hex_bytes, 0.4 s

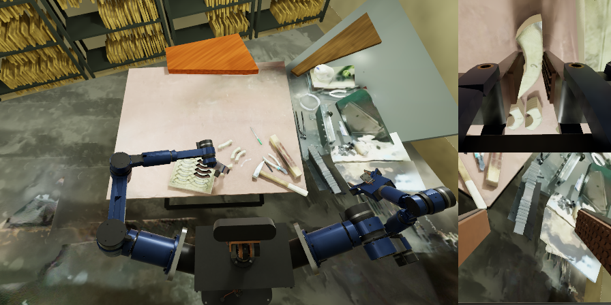R 533 984 388, -2 81 59, 78 -36 52, 74. L -32 1304 566, 18 94 29, -87 1 50, 18. Camera 1332, 0 89 46, 100 0 0

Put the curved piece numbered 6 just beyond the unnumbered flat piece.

8008008008008008000377D97D7760800800800FFF
